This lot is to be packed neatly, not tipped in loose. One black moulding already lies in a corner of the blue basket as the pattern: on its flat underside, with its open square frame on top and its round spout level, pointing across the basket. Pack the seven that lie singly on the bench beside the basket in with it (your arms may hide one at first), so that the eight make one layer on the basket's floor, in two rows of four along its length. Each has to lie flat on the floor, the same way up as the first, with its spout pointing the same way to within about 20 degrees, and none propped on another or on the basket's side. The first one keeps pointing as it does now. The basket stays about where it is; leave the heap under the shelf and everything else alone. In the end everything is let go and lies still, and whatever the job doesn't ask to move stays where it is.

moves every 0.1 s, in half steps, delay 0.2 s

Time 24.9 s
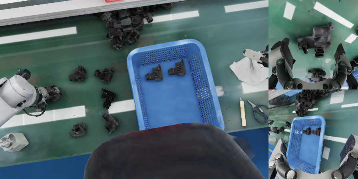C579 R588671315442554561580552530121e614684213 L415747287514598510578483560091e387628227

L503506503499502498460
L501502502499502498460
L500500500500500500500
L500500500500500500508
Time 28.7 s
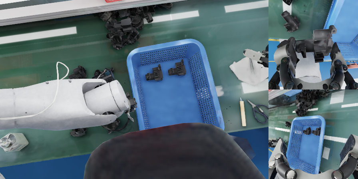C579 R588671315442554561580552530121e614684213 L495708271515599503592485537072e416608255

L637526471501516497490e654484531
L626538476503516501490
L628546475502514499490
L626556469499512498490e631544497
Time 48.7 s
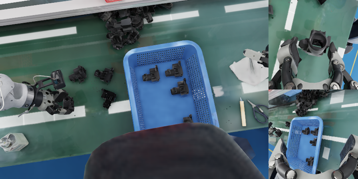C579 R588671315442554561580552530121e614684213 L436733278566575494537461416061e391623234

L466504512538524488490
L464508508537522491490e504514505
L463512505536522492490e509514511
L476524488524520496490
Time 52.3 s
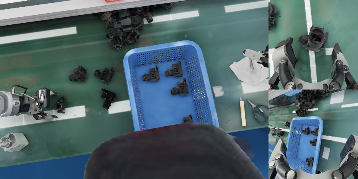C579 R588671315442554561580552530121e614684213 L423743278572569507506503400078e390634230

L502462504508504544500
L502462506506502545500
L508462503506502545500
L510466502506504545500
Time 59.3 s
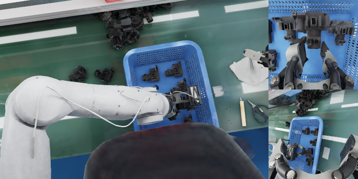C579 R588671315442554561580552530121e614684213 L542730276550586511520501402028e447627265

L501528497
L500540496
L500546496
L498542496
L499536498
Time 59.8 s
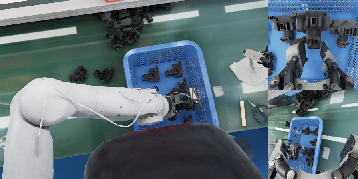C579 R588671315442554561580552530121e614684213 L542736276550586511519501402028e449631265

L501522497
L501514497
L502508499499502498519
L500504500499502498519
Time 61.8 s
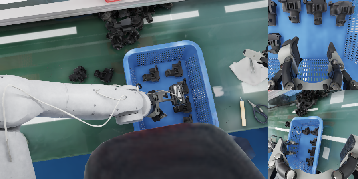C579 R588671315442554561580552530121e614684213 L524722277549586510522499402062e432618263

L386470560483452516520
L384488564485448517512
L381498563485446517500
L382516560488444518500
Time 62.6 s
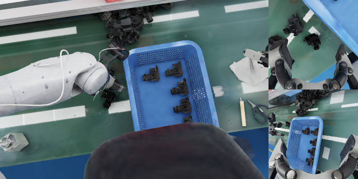C579 R588671315442554561580552530121e614684213 L477718300518597515582494443095e414610254

L469590524497472508500
L491568510500486504500
L500546504
L503520503
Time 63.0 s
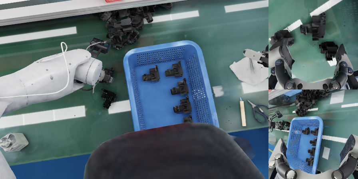C579 R588671315442554561580552530121e614684213 L466734307506599516594500467095e416620257

L501508502
hold
hold
hold
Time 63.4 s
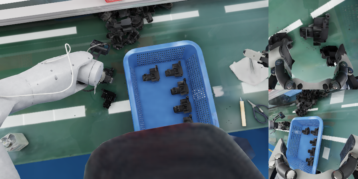C579 R588671315442554561580552530121e614684213 L466738308505599516595500468095e418623258

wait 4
L501514502
L502526506498498501500
L502538504
L502544506
L502542504
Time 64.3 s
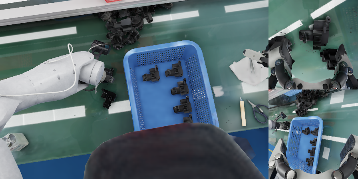C579 R588671315442554561580552530121e614684213 L466741309505599516595500468095e419626258

L502534504
L501522502
L501516502
L498508501500500500460
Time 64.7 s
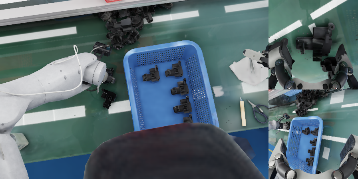C579 R588671315442554561580552530121e614684213 L467748310505599516595500469095e422631259

L500504500500500500460
L500500500500500500460
L500500500500500500460
L500500500500500500460
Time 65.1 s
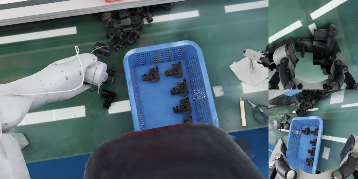C579 R588671315442554561580552530121e614684213 L467750310505599516595500469075e423632259

L500500500500500500460
L500488500
L500476500
L498444501
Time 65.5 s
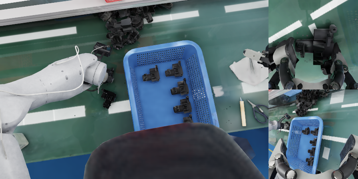C579 R588671315442554561580552530121e614684213 L467750310505599516595500469075e423632259

L499420503499496498490
L508388503501488497490
L514370498502482499490
L544368490502482499490
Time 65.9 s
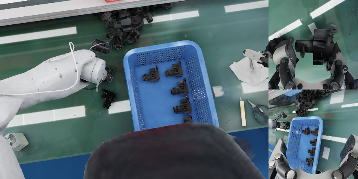C579 R588671315442554561580552530121e614684213 L467738309505599515596500471075e420624258

L564376482501480497490
L595406467501480497490
L614434461501480497490
L613466459499486498490
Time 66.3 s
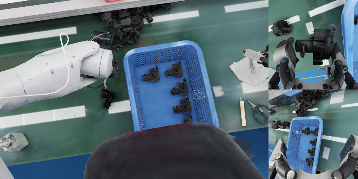C579 R588671315442554561580552530121e614684213 L475714307502599516599500487075e418613257

L598484464499490498490e564492523
L586500466499488498490e579466519
L574502474501488502490
L574516474501488502490
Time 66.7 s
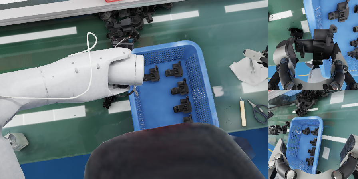C579 R588671315442554561580552530121e614684213 L496708299502599516600499499075e429612261

L581528471503486501490
L576562470501484502490e593530511
L572590470501482502490e591560510
L545598477498486501490
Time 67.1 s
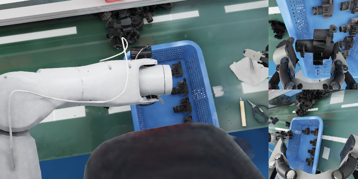C579 R588671315442554561580552530121e614684213 L512713294500598517600499509075e446610264

L524592484498492501490
L503566497e540524496
L501542493e537500495
L497514503
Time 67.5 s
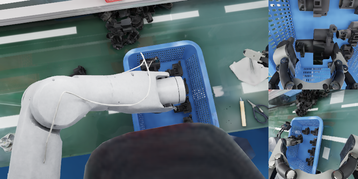C579 R588671315442554561580552530121e614684213 L521731290498598517598499518075e459621265

L497504503
hold
hold
hold
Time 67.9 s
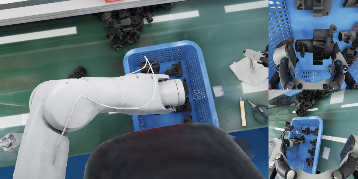C579 R588671315442554561580552530121e614684213 L521734290497598518598499518075e463621264

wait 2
L500514500
L500526500
L498540496
L501546497
L498542496e517522495
L498536496e516518496
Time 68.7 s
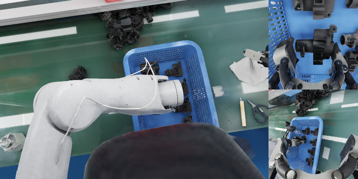C579 R588671315442554561580552530121e614684213 L521740290497598518598499519075e464624264

L497524499
L499516498
L502508499499502498514
L501504497499502498513
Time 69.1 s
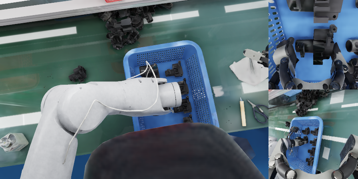C579 R588671315442554561580552530121e614684213 L521746290497598517598499519075e467628263

L498502501500500500511
hold
hold
hold
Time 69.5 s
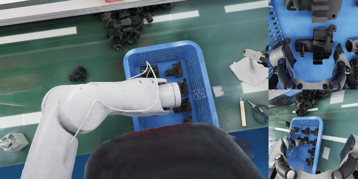C579 R588671315442554561580552530121e614684213 L521746290498599517598499518086e467628263

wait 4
L499488498
L500478496
L505448491
L506424489
L504392490499492498500
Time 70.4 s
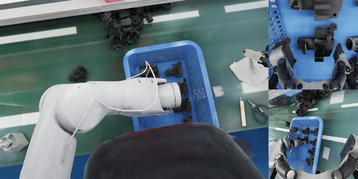C579 R588671315442554561580552530121e614684213 L520743289497599517598499518086e465626264

L499376487498482496500
L479374491496468491506e459392489
L458382494494458490506e454382478
L415414505496454495507
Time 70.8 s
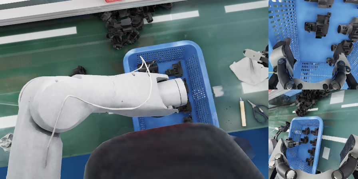C579 R588671315442554561580552530121e614684213 L519723286498599514596498529087e458612264

L391444504495454493500
L376480498493452494500
L374496498493452494500e421460472
L379528496492452497500e437482479
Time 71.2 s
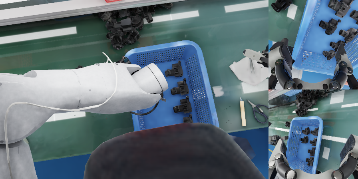C579 R588671315442554561580552530121e614684213 L502708286499600509581495559095e444595260

L384548498493452499500
L419584493490452498500
L449608493488452498500
L477606492491466499500
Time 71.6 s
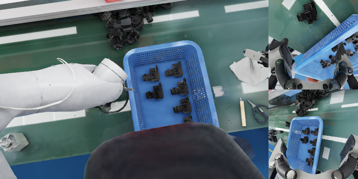C579 R588671315442554561580552530121e614684213 L479715286500600505556496583095e431595257

L491594495496480500500
L501564493497492499500
L501540493
L504518498
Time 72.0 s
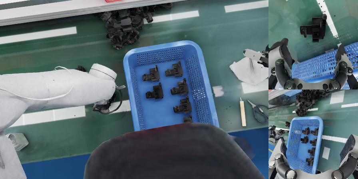C579 R588671315442554561580552530121e614684213 L474734285500600500537500593095e431607261

L504506500
L504500500
L504500500
L504500500
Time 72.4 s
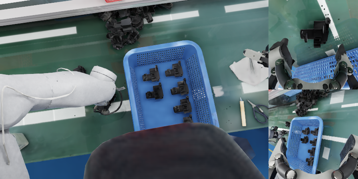C579 R588671315442554561580552530121e614684213 L474737285500600500536500593095e431611262

L504500500
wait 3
L500514500
L500528500
L498540496
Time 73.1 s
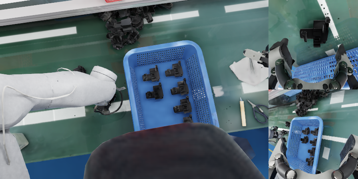C579 R588671315442554561580552530121e614684213 L474738285501600500536500593095e432612262

L498544496
L498540496
L497534499
L498524501
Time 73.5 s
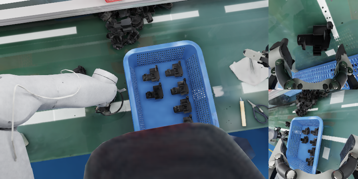C579 R588671315442554561580552530121e614684213 L475745285501600500536500593095e433617263

L497516499
L500508500500500500460
L500504500500500500460
L498502501500500500460
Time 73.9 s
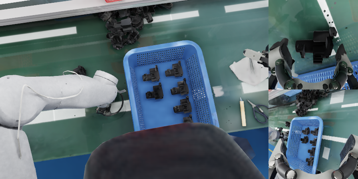C579 R588671315442554561580552530121e614684213 L475749285501600500536500593089e434621264

L497500499500500500460
L497500499500500500460
L497500499500500500460
L497488499
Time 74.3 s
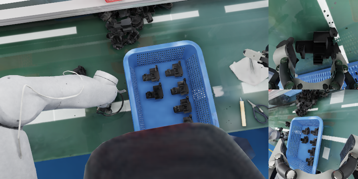C579 R588671315442554561580552530121e614684213 L475750285501600500536500593075e434621264

L497476499
L499446503500502500490
L502420504500504500490
L505390507503520501490
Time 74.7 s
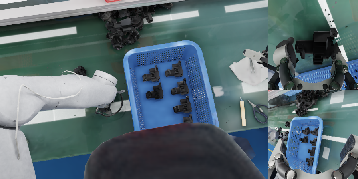C579 R588671315442554561580552530121e614684213 L474747284501600499537500593075e433617263

L509372505503534501490
L529368501502540499490
L547374498502544499490
L583404485502546499490
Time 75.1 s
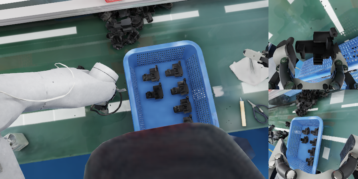C579 R588671315442554561580552530121e614684213 L475725283500600498552502585075e431602260

L608432479504546498490
L627466467502548499490
L630484470500546500490e607490507
L630512468500546500490e616508508
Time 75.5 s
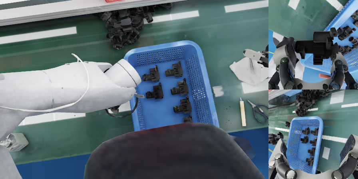C579 R588671315442554561580552530121e614684213 L492708280500600499577501564075e439592257

L623526473503546501490
L596566471498546501490
L573596478497544499490
L534604484498528501490e553580513
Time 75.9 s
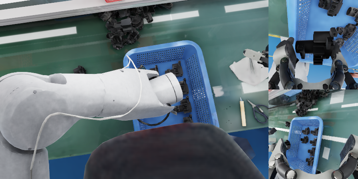C579 R588671315442554561580552530121e614684213 L517712274499600500594501535075e459595259

L513594490498516501490e535570507
L499566498498508501490
L501542497
L502518499
